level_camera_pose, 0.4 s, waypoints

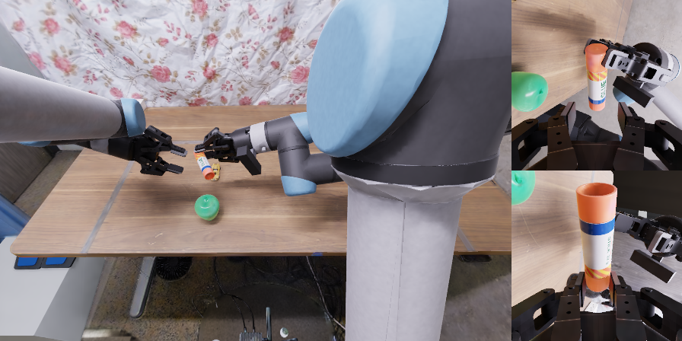R -150 446 498, -93 36 11, -37 -91 -17, 25. L -205 426 443, 93 34 -11, 36 -92 18, 46. Camera 620, -1 72 69, 100 1 0
R462612374407536511463409483025 L449606361593534489536408518046

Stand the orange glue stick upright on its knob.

R462611375407536511463409483000 L463612359593535490537409518046
